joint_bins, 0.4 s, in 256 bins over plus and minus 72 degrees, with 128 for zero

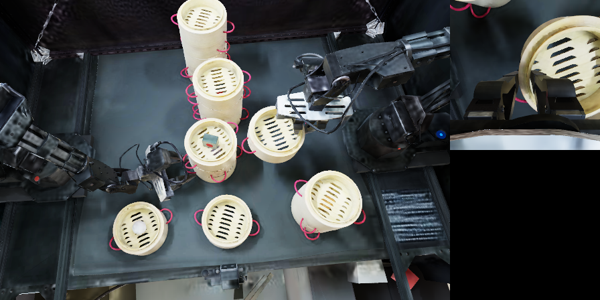R joints 4 -17 26 0 79 101, -21 -197 188, 0 2 -100, 10 99 2, 12. L joints -24 16 58 130 48 -166, -37 91 26, 25 -83 -51, 96 29 0, 42. Camera -290 -3 778, 37 -2 -93, -8 -100 -2

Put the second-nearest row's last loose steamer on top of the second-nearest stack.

125 156 90 129 138 118 0 128 128 128 128 128 128 0
